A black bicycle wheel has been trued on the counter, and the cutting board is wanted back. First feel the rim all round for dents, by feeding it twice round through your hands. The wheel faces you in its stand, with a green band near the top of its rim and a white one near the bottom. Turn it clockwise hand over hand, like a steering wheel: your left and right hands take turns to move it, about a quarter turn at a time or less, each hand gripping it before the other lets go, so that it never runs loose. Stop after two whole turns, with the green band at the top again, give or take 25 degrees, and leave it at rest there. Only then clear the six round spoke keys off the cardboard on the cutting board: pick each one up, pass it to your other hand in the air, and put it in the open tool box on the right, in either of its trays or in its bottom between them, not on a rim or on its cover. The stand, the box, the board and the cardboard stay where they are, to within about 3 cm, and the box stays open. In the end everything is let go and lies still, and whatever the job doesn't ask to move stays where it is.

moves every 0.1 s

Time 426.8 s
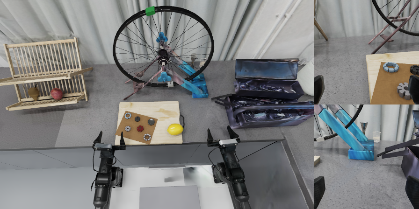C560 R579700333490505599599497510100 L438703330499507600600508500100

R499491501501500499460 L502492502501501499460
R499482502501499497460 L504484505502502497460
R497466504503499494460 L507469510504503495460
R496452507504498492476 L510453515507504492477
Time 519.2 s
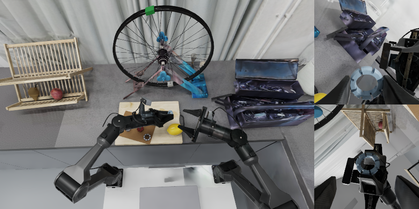C560 R524662328410509543478575438072 L517664333592525530539437433036

hold
hold
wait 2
R497500502499499500500
R494500504498498499500
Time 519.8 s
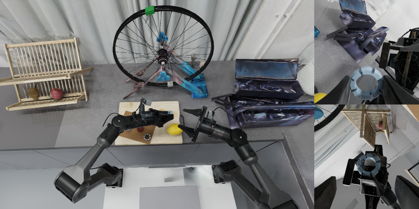C560 R524662329410510543478575438072 L517664333592525530539437433036

R489499506497496499500
R484498507496494499500
R481500506496492498500
R479501505496492498500
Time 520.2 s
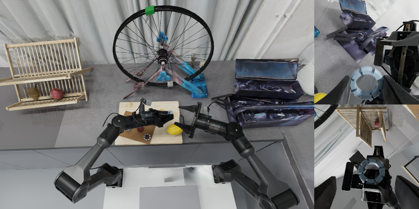C560 R519662332408513537483572433072 L517664333592525530539437433036

R482501502497493498500
R486502500497494498500
R489500499498495499500
R490500498499495499500
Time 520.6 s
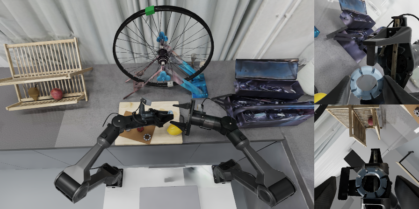C560 R514664335407516532488569429072 L517664333592525530539437433036

R493500496500496499500
R496498494
R498497493
R498497493
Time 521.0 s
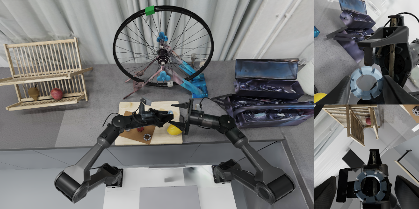C560 R513664335406517530489568428072 L517664333592525530539437433036

R499497494
R499498494
R500498495
R500498496
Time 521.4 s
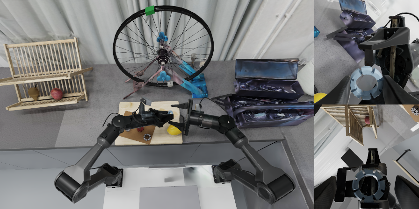C560 R512664334406517529490569428072 L517664333592525530539437433036

R500498497
R500497497
R500498498
hold
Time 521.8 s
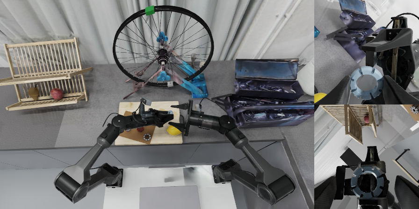C560 R512664333406517529491569428072 L517664333592525530539437433036

hold
hold
hold
R501500501500501500460
R501500501500501500460
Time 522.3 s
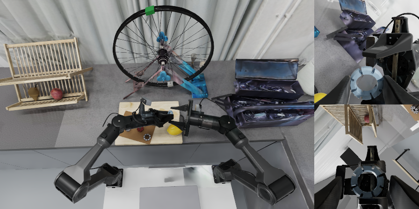C560 R512664333406517529491569429049 L517664333592525530539437433036

R500500501500501500460
R500501501500501500461
R501500502500501500464
R501501502500501500464
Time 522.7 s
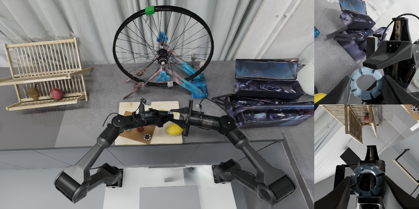C560 R512664333406517529491569429037 L517664333592525530539437433036

R501501502500501500464
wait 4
L500501500500500500514
L500501500500500500513
L500501500500500500510
hold
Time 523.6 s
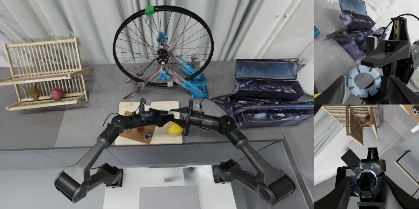C560 R512664334406517530490570429037 L517664333592525530539437433048

R499499498
R499499498
L496500499
L492499498
R504499497 L487499496
R508498496 L483498495
R515497495 L473504495500497505500
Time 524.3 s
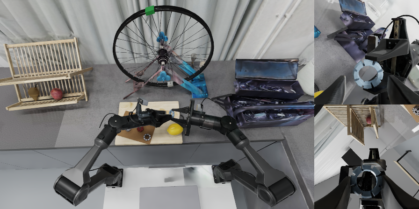C560 R514663333406516531489570430037 L513663332592524531539437433048

R520498494500500499490 L465511496500495509500
R530499498505504496490 L457528501498491517500
R537500503510509492490 L452542506496487524500
R545500514516516486490 L447553511493484529500
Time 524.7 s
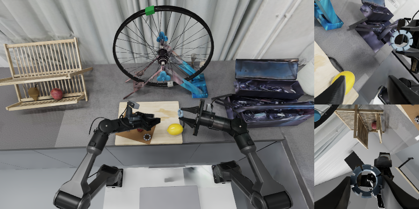C560 R525661334409517539487576437037 L498671332583542538556445438048

R550500522521520481490 L443558515491482532500
R558499530523524475490 L440560516489482533500
R564496535524526471490 L439559517488482534500
R570494539521526467490 L438558517487483535500
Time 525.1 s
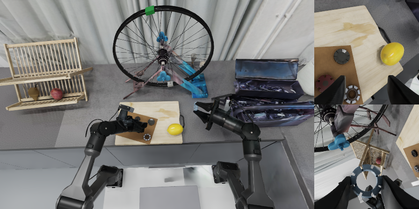C560 R544659343428525565497593462037 L479689333556572541581463455048

R575494542517526465490 L437558519486483536500
R580494544513523463490 L442552519487486535500
R582494544509520462490 L447546518489488533500
R585496546504517463490 L458534516493492527500
